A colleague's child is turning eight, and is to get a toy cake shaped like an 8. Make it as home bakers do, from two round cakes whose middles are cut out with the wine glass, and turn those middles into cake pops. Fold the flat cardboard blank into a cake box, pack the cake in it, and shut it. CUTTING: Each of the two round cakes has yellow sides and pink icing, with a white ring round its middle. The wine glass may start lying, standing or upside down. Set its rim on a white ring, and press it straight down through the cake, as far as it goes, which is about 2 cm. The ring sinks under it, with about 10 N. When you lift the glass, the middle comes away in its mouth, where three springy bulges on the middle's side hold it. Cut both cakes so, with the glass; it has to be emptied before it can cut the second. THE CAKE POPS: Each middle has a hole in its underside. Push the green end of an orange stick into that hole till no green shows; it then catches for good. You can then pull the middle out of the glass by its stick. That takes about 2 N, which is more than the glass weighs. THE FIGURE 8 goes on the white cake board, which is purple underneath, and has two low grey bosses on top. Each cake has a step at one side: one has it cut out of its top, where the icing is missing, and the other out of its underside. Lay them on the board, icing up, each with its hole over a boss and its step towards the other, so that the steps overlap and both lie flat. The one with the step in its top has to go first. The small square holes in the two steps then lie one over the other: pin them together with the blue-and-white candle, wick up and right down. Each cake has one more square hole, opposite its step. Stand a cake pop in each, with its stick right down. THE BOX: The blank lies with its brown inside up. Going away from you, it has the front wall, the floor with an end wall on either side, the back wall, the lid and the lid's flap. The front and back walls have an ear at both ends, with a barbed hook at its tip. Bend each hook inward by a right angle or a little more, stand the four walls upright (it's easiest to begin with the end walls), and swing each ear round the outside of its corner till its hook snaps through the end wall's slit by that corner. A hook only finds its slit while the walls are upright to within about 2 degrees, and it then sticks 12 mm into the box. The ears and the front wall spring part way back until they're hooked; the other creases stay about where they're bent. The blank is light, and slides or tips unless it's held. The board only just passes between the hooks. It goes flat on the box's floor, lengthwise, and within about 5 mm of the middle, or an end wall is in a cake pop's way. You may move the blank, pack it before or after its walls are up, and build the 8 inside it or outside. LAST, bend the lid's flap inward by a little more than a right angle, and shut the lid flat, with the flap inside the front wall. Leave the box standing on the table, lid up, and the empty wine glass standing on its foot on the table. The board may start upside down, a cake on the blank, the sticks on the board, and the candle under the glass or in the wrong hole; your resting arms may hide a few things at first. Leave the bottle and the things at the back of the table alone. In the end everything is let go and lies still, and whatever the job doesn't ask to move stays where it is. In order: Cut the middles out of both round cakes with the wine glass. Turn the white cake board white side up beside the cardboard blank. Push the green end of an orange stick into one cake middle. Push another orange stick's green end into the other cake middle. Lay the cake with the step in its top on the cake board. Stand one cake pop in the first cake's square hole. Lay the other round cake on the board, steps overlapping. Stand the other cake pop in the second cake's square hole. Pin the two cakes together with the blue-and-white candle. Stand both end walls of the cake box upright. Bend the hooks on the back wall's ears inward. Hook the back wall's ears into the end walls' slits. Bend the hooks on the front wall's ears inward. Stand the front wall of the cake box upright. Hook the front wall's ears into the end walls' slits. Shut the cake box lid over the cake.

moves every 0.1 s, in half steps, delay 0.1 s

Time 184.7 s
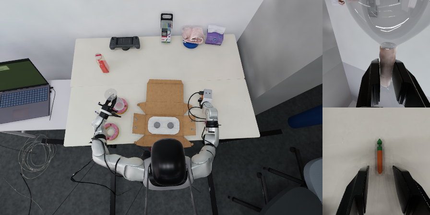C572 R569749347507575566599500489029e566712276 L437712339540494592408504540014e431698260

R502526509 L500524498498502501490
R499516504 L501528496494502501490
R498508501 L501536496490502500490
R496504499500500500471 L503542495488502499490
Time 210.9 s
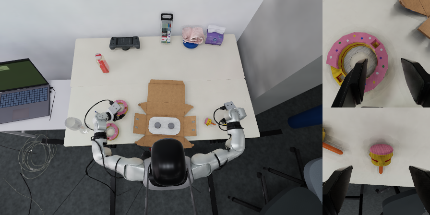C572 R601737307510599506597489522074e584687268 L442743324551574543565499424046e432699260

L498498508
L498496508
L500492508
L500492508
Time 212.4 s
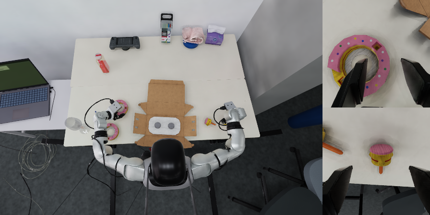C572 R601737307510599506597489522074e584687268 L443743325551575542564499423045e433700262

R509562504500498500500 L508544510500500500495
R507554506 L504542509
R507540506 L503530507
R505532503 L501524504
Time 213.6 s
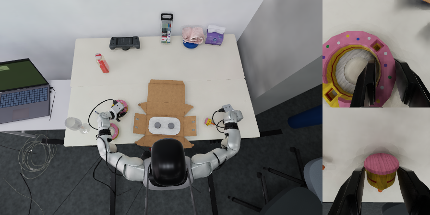C572 R604749307510599506597489522039e582694269 L444751327552574543564500423022e436704265

R498504500500500500462
hold
hold
hold
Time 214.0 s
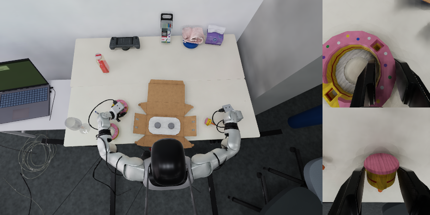C572 R604749307510599506597489522039e582694269 L444751327551574543564500423022e436704265

hold
R498490500 L500490498
R498478500 L500476498
R499458498 L500452500
R502438500 L503430505
R496444499509496506490 L526432487
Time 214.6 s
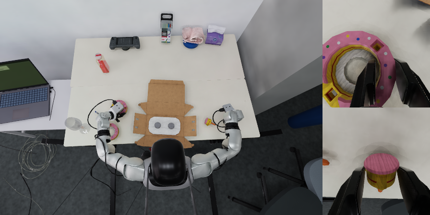C572 R603745308510599506597489523039e583692268 L443748326550576541564500424022e434702263

R490458498518492512490 L548442470
R484468500525490518490 L560452463505502497490
R470468514530488519490 L568460465507502496490
R467468517530488519490 L568470463507500496490
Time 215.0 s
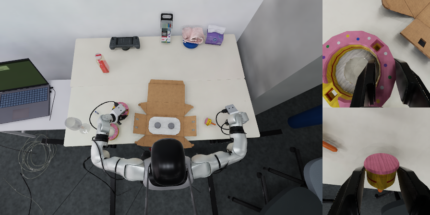C572 R603740305504599512596492526039e586688262 L449741319549577540565498424022e430698256

R463468516530486519490 L570476457507500496490
R473470518525490514490 L552476473509500498490
R471470518528490513490 L554476478509500498490
R470470515529490515490 L563480478507500497490
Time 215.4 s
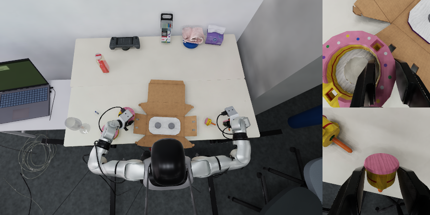C572 R598739305494597524595498531039e588688255 L459740311550577541565498424022e428696249

R467470511531488517490 L574484466
R473466520528490513490 L555488476
R473468520526492512490 L556490478
R472472514526490512490 L564490482504498499490
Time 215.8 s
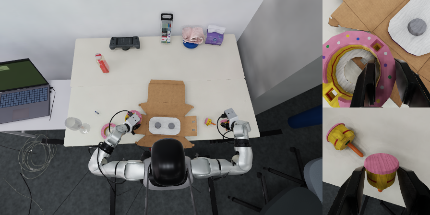C572 R594737305485592535593502536039e589689248 L470739305550576542565499424022e429698248

R468476507527488517490 L580492474
R477474509524490512490 L557496476
R475472511524490512490 L555498476500498500490
R472476506524490512490 L563498478
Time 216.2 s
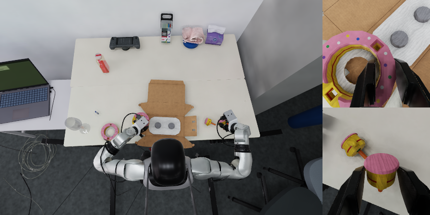C572 R589735305475585546591504541039e589693243 L481739302549575544566501425022e433706253

R469478503527488517490 L583498470
R476478505522490511490 L556502472
R476478505522490511490 L555502474
R473478502522488511490 L563500478498500501490e529506544
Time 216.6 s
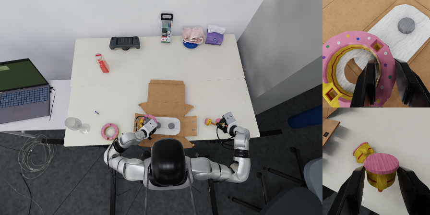C572 R585734305467578554589506546039e588696239 L492738299549574545566501425022e440713258

R469480499525488514490 L586500473495502497490e540504557
R477480501520490511490 L559506477492500498490
R478482499520490511490 L564508482493500496490
R476482498520488511490 L567504495
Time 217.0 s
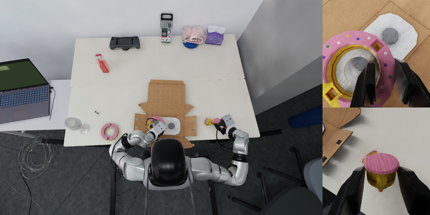C572 R581732305458568560586507551039e586700235 L503738296550575544566501425022e446715266

R470482495523488514490 L587500498
R478482499518490510490 L560502500
R476482496520490511490 L559510503e548498530
R472482496522488513490 L566514509e555500527
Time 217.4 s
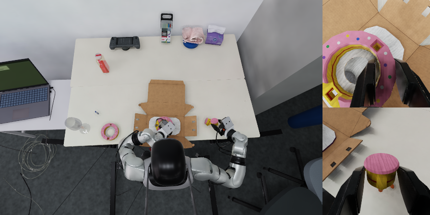C572 R577730304450558565582508556039e584704232 L515738295550575544565501424022e456717272

R468482495525488516490 L580514510499498498490
R476484496518490510490 L553512510
R470484495523488514490 L524520510
R459482492530484519490 L508526508
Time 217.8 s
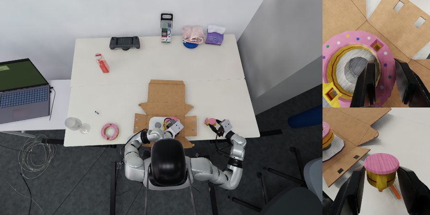C572 R573729304443545569579506561039e581708230 L525741296550575543566499425022e465718275

R455482490534482522490 L507526504
R459482490531482517490 L507518504
R467484492525484514490 L508512502
R477488495516490510490 L508504502
